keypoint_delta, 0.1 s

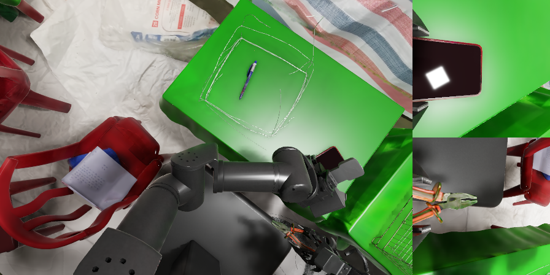R 289 845 -229, -52 76 39, 57 -4 82, 48. L 374 859 -16, 47 83 29, 52 0 -85, 79. Camera 872, 0 99 10, 100 0 0

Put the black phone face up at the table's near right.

R500500500526499537474502462 L499498501508500485494500512
